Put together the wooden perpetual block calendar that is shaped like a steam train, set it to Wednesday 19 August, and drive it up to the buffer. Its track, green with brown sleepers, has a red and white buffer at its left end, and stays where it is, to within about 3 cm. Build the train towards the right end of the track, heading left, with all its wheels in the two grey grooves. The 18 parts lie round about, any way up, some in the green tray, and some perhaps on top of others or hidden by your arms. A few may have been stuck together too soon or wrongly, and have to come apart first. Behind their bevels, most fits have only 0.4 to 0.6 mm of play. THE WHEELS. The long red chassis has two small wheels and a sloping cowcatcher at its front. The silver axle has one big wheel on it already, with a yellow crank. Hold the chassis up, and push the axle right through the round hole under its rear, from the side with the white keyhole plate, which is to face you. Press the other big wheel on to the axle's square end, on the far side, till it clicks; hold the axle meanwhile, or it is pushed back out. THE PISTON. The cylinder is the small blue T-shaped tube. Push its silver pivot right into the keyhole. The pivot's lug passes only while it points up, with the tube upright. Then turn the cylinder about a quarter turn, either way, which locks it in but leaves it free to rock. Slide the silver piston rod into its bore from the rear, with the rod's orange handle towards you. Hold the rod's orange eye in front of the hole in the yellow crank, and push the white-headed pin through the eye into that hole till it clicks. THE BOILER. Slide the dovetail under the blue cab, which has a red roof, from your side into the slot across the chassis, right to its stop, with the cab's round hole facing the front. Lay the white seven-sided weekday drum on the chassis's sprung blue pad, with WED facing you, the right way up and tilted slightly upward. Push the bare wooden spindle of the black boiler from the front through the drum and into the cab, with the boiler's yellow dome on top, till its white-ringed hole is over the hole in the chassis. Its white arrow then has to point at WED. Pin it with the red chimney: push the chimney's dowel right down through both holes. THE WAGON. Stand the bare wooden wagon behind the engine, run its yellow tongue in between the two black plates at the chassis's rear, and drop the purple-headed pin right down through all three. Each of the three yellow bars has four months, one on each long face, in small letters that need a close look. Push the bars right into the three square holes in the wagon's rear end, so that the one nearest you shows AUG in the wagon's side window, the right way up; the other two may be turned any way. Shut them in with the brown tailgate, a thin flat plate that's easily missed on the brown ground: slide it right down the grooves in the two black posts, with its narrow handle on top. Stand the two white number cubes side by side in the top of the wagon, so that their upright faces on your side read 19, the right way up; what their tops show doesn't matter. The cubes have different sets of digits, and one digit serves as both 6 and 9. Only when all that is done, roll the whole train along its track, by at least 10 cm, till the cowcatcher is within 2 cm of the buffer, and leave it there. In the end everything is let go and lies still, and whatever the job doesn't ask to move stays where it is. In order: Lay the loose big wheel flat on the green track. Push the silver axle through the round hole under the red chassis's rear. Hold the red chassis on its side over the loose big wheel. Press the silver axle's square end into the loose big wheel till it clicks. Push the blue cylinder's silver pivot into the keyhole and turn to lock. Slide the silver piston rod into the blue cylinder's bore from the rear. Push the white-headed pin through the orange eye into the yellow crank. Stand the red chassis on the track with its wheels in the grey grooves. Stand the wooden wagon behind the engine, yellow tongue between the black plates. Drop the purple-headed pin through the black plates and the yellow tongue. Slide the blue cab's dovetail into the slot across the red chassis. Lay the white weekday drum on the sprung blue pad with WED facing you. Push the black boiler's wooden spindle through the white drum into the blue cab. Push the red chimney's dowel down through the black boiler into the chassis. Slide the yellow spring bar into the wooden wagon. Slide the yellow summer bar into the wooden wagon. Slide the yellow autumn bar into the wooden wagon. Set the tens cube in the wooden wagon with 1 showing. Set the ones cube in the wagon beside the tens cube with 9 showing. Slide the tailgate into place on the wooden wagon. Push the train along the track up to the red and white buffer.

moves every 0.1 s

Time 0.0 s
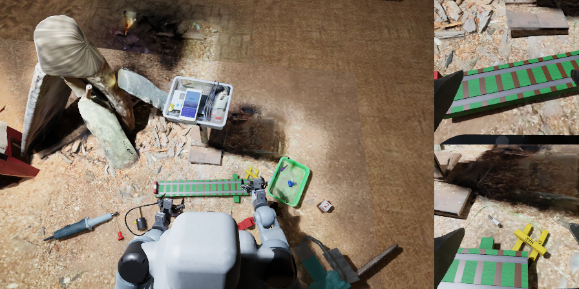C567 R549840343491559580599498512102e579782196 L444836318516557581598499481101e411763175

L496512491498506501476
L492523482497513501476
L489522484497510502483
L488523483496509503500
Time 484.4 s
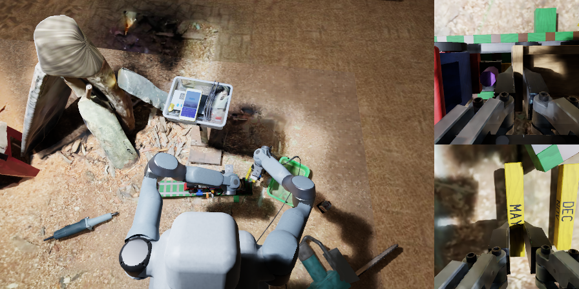C567 R566888361503600499410503543014e592756298 L516863342500597525600500500008e442742323

R495460508
R494463501502501502490
R495464496502502503490
R494466481503506506490
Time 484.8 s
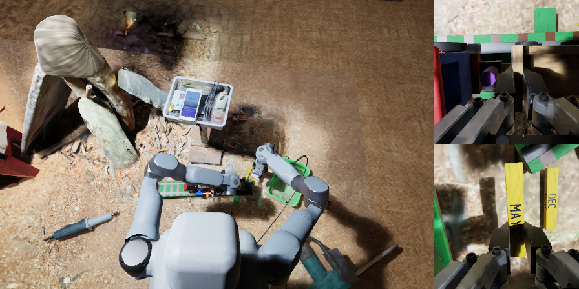C567 R565874359500600501411500547014e602749293 L516863342500597525600500500008e442742323

R490466470505510509490
R490476463504513510490
R487486462503515509490
R490494478501509505490
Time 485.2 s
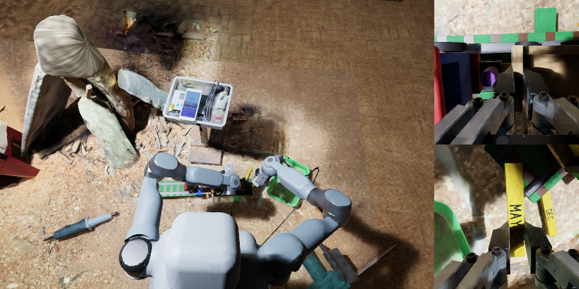C567 R563867345491599506423489562014e616744279 L516863342500597525600500500008e442742323

R492498482500509504490
R493498482502514505490
R496501476501516505490
R495503476499515504490
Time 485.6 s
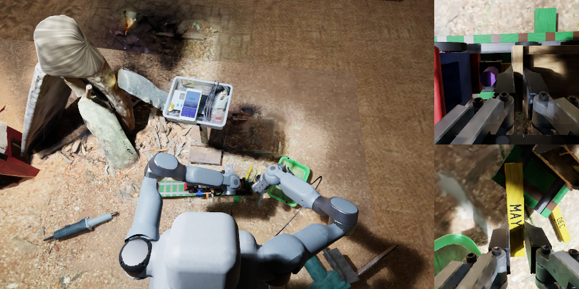C567 R561867336486599509437484576014e620744272 L516863342500597525600500500008e442742323

R494502481499515503490
R495502481500515502490
R496503481499516502490
R495504480498517502490
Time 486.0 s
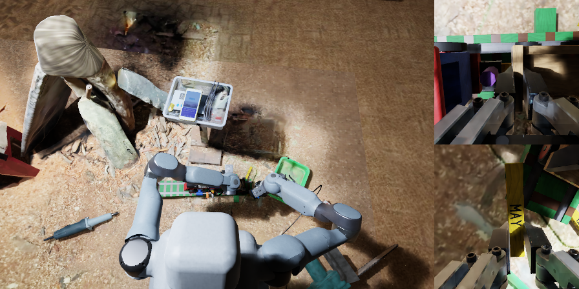C567 R560869327486598510457484589014e622745267 L516863342500597525600500500008e442742323

R496505482498518501490
R496506481498518501490
R496508481497518500490
R496510481497519499490
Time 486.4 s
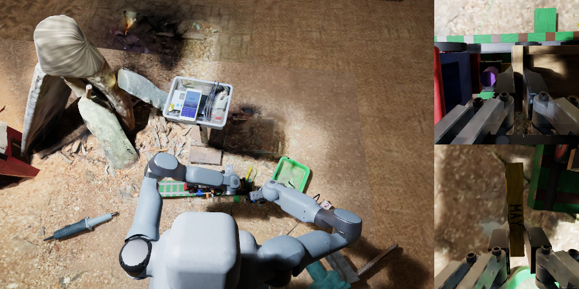C567 R559873319489599510483489598014e623748262 L516863342500597525600500500008e442742323

R495512483497519499490e496517489
R494514482496518499490
R495516483496518498490
R496518485496517500490
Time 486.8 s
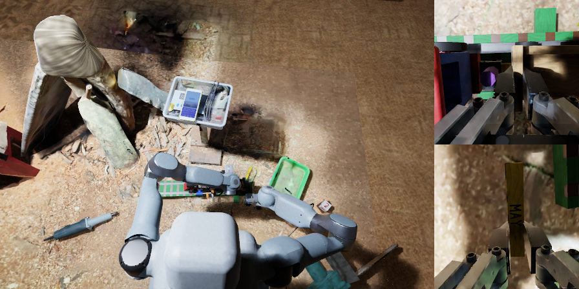C567 R557879310493600506509495599014e621753260 L516863342500597525600500500008e442742323

R497511493498510499490
R502504500500504497490e496462559
R500506500500507496490e490455578
R509509497499508493490e485461572
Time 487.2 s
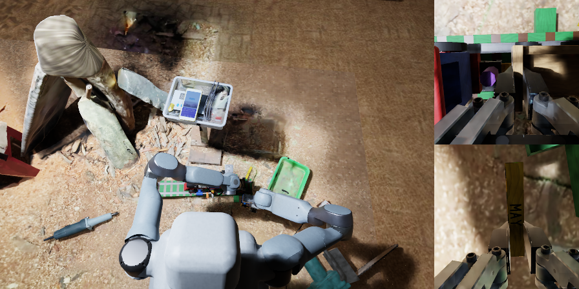C567 R552883307492600504521498598014e619750270 L516863342500597525600500500008e442742323

R519512496498509492490e486475548
R515508500499505495490
R503506501500504498490
R500506500500504499490
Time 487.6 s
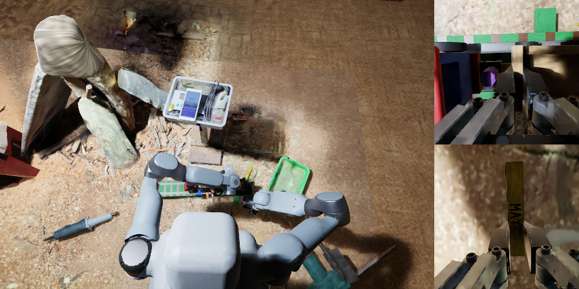C567 R557886305498600502529499596014e615745281 L516863342500597525600500500008e442742323

R499506500499503499490
R501506501499504499490e492499512
R500506501500504499490e491498514
R501505502501503498490
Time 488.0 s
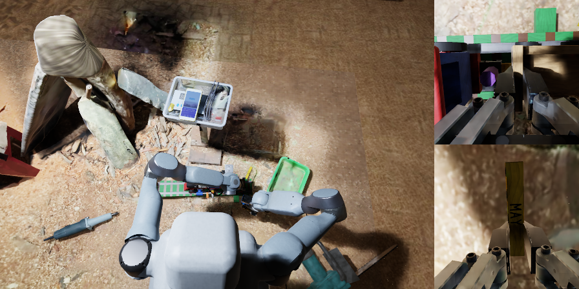C567 R556889303500600500535500594015e613745284 L516863342500597525600500500008e442742323

R500502503
R499500503
R499499505
R499499505
R499499505
R499499505
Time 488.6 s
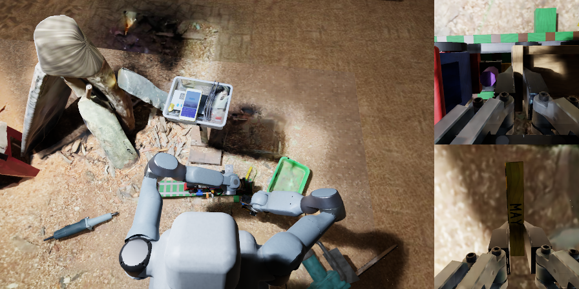C567 R556889302501600500535500594015e612746285 L516863342500597525600500500008e442742323

R500499504
R500499503
R500500502
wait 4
R500502501
R500504501
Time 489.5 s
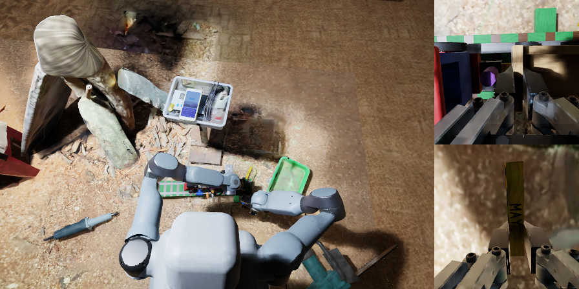C567 R557890304501600500536499593015e612746286 L516863342500597525600500500008e442742323

R500506500e492496512
R500506499e490494516
R503505500
R503504500
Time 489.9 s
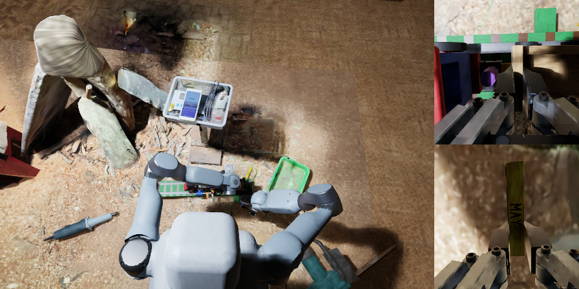C567 R556892304501600501536499593015e609745290 L516863342500597525600500500008e442742323

R501504499
R500504498e490494515
R501505498e488492518
R500500500500500500490
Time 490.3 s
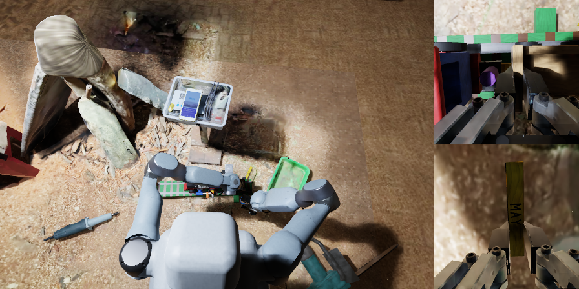C567 R556893304500600500536499593015e606743294 L516863342500597525600500500008e442742323

R500500500
R500499500
hold
hold
R501500499500500500521
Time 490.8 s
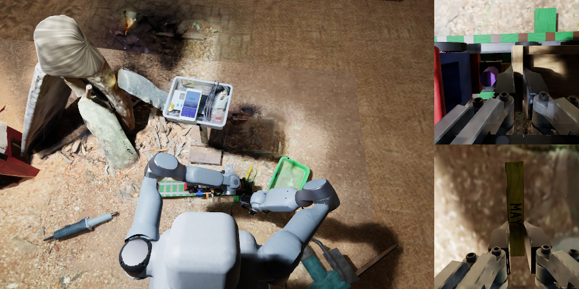C567 R556893304500600501536499593015e606743294 L516863342500597525600500500008e442742323

R501500499500500500521
R501500499500500500517
R501500499500500500505
hold
